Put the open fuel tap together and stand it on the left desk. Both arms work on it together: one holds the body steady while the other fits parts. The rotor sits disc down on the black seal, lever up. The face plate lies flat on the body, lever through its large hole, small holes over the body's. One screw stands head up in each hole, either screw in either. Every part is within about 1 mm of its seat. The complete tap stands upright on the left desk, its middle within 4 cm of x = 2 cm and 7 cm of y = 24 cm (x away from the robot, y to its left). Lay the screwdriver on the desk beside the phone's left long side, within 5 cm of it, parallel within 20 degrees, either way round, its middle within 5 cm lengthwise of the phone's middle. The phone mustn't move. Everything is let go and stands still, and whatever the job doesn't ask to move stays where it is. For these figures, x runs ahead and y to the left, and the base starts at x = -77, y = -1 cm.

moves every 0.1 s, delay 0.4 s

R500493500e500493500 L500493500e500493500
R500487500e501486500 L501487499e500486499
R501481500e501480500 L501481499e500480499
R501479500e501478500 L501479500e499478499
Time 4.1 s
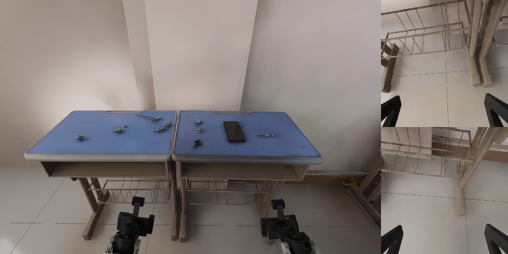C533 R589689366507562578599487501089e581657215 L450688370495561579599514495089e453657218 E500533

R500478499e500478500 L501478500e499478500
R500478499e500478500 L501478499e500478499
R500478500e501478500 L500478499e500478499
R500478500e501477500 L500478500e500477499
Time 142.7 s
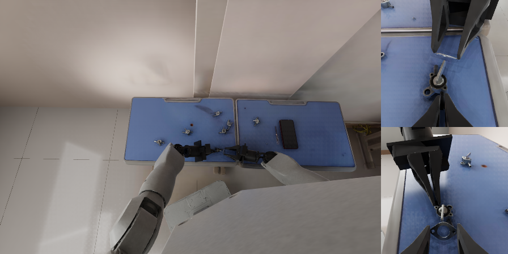C570 R539739302407527524524496597029e612639225 L527743303589545509506509401006e463642222 E474570

hold
hold
R497499501
R496499502
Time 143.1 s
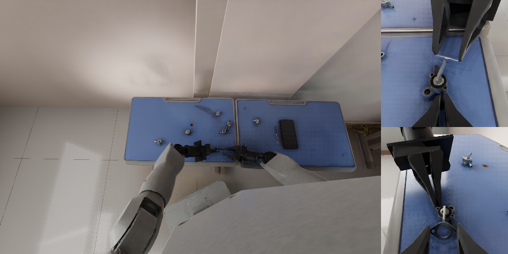C570 R539739302407527524524496597029e611639225 L527743303589545509506509401006e463642222 E474570

R495498502
R495498502
R495498502
R495499502
R495500501500501498500
R495500499
R497499498
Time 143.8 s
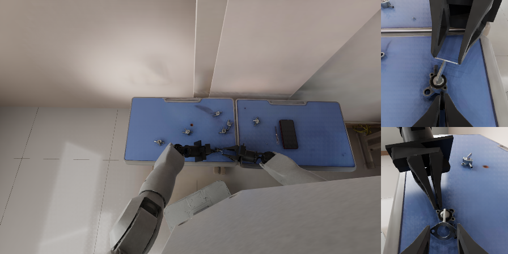C570 R537739302407527524524497597029e611639225 L527743303589545509506509401006e463642222 E474570

hold
hold
hold
R499502500498500493500
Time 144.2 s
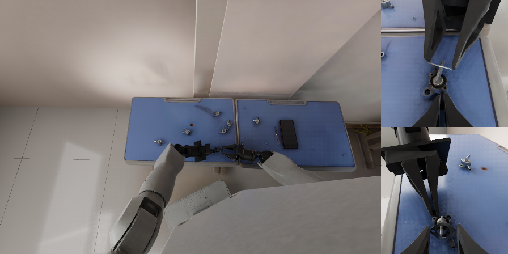C570 R535738304407528525525496597029e610640225 L527743303589545509506509401006e463642222 E474570

R498503500496500487500
R499501498497499491500
R501499497
R502499499
hold
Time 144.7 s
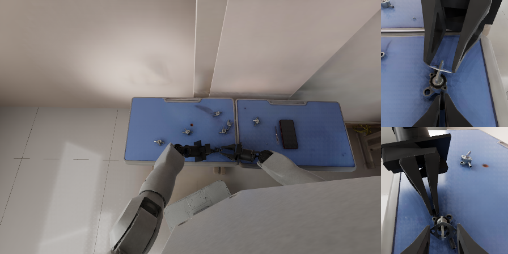C570 R534739304409534525525496597029e611639224 L527743303589545509506509401006e463642222 E474570

hold
hold
R500500500498500494500
R499500501496500489500
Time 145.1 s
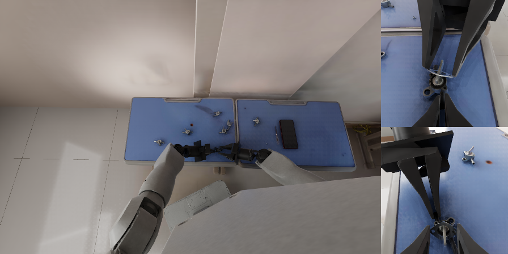C570 R533739304411539524525497597029e613638222 L527743303589545510506509401006e463642222 E474570

R499501500495500486500
R498500500496500486500
R498500500496505487500
R498499500495509489500
R498499499495512490500
R498501499495512489500
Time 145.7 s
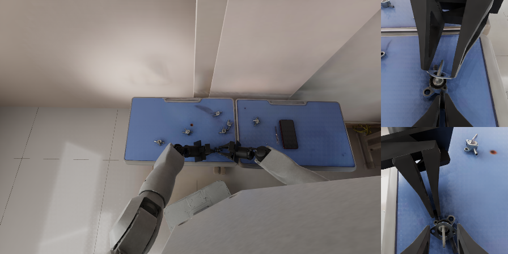C570 R532739304418553521524499597029e615637221 L527743303589545510506509401006e463642222 E474570

R498501499497507493500
R499500499499502498500e493501492
Re495500495
hold
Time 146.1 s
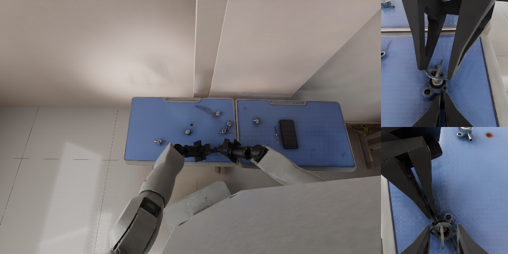C570 R532739305432568527537500593029e615636217 L527743303589545510506509401006e463642222 E474570

hold
hold
R500500500498506495500
R499501500496511491500
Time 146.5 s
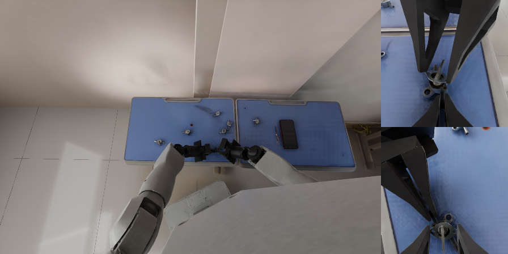C570 R531739305434570528539501592029e613637214 L527743303589545510506509401006e463642222 E474570

R500502498494513489500
R497500498494512490500
R496499500495510492500
R495498501495508495500
R496497503496508495500
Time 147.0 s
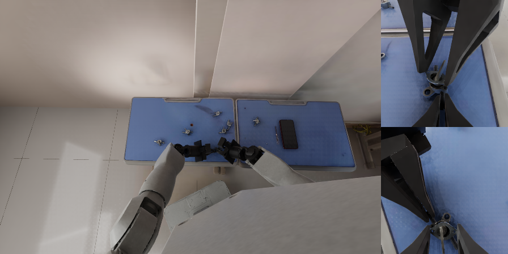C570 R532740305445578531550500587029e610637211 L527743303589545509506509401006e464642222 E474570

R498498504496508495500
R497498502497504497500
R496498502
R498498502e495500497
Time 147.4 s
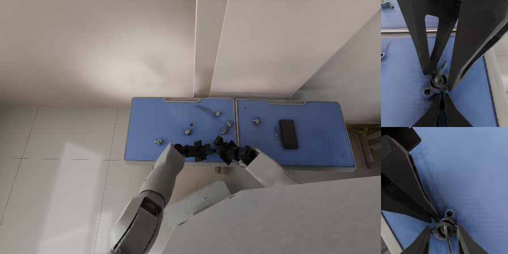C570 R532740304458585531560501580029e605639208 L527743303589545509506509401006e464642222 E474570

R499498502e495500497
R500499501
hold
hold
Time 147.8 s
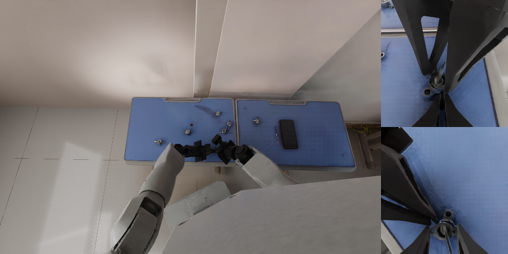C570 R531740304461587530563501577029e602639207 L527743303589545509506509401006e464642222 E474570

hold
hold
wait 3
R500499500499502499500
R499499500498504498500
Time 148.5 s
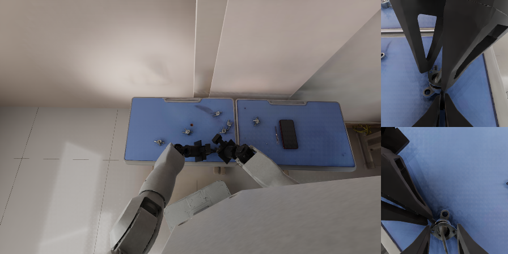C570 R532740305462587531564501577029e600640206 L527743303589545509506509401006e464642222 E474570

R498500499497504497500
R498500500496505497495
R498500502496505497495
R498500501497505497495
R499499501498503498495
R500499501499501500495
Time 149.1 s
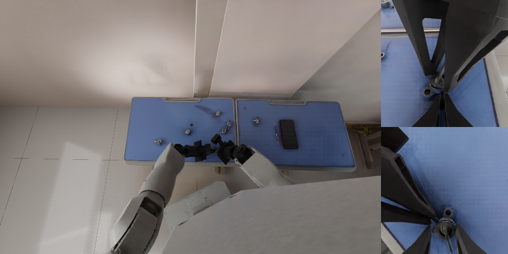C570 R531741304465589529567502575026e598640206 L527743303589545509506509401006e464642222 E474570

R501499501500500500495
R502499501500500500495
R502500500500500500495
R501500500500500500495
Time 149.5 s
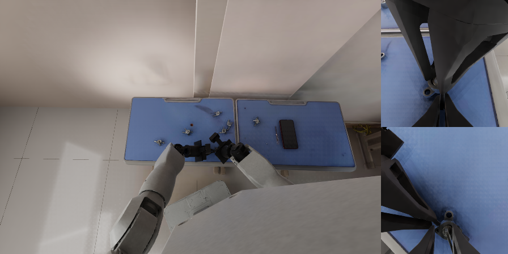C570 R530740304469591527570502571018e595641206 L527743303589545509506509401006e464642222 E474570

R500500500500500500495
R500500500500500500495
R500500499500500500495
hold
